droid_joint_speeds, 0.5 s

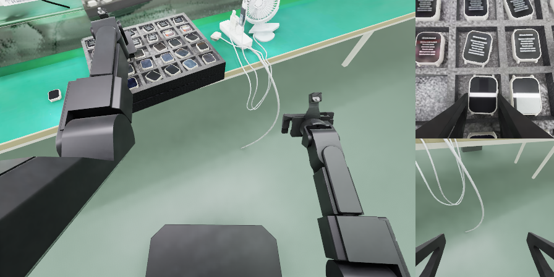R joints -5 9 -1 -87 -1 -1 33, 602 -290 -85, 85 -12 -52, -5 -99 14, 99. L joints 49 -5 6 47 -3 17 -61, 783 329 11, 53 24 -82, 42 -91 0, 37. Torso joints 80. Base. Camera 217 25 428, 50 1 -87, 1 -100 0

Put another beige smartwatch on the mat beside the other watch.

[0.00, 0.00, 0.00, 0.00, 0.00, 0.00, 0.00, 0.01, 0.00, -0.01, 0.00, 0.01, 0.00, -0.01, -0.06, 0.74, 0.000, 0.000, 0.000, 0.000]
